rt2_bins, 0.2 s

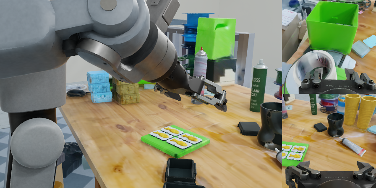R 302 -450 231, 74 32 -59, 40 -92 -1, 103. L 460 565 123, 63 29 -72, 41 -91 0, 51. Camera -40 -910 413, 39 88 -27, 91 -41 -1

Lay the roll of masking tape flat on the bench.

0 128 128 128 128 128 128 0 137 132 116 127 129 128 159
